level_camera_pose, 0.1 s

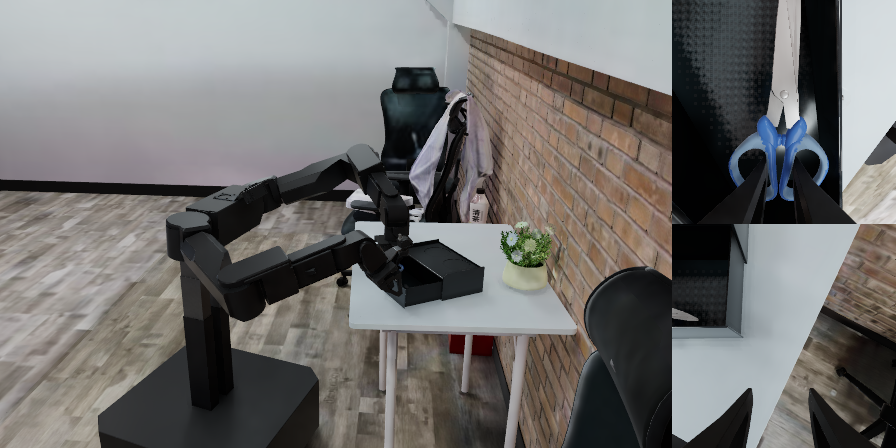R 152 687 1392, 53 82 22, 39 -1 -92, 42. L 167 728 1628, -3 100 3, -98 -2 -21, 19. Base. Camera 790, 0 34 94, 100 0 0
R538672598553582522539499408042 L542682657497600503402498479019 B500500500

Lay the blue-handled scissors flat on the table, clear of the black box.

L543678657497600502402498478007
